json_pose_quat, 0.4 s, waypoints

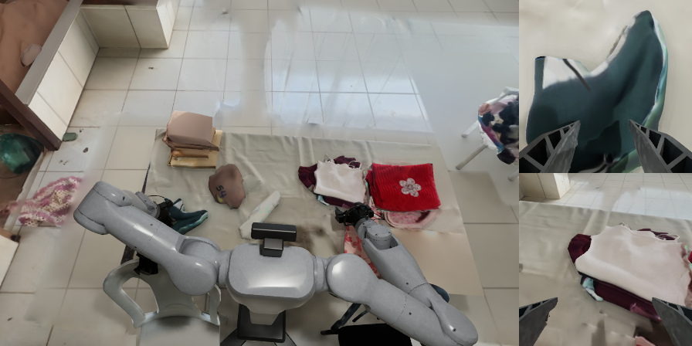R 351 -310 173, 78 20 -59, 25 -97 0, 82. L 281 428 72, 25 -23 -94, -69 -72 -1, 44. Camera -188 28 1292, 51 2 -86, 7 -100 1
{"right": {"position": [0.351, -0.310, 0.173], "rotation": [0.057, -0.884, -0.110, -0.451], "gripper": 0.082}, "left": {"position": [0.281, 0.428, 0.072], "rotation": [0.059, 0.914, -0.369, 0.158], "gripper": 0.044}}

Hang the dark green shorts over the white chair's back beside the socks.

{"left": {"position": [0.281, 0.425, 0.052], "rotation": [0.065, 0.904, -0.391, 0.158], "gripper": 0.045}}
